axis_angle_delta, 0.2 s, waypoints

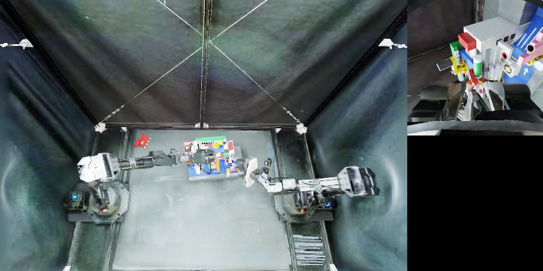R 152 -146 202, 69 58 -44, -52 -3 -85, 25. L 186 -65 197, 20 -94 -26, 93 10 36, 13. Camera -204 28 1219, 43 -3 -90, -1 -100 3

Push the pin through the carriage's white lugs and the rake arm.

right position: 0.0 0.0 -0.1; rotation: -0.58 -0.11 -0.80 0.2; gripper: 2.6
left position: 0.0 0.1 0.1; gripper: 2.2
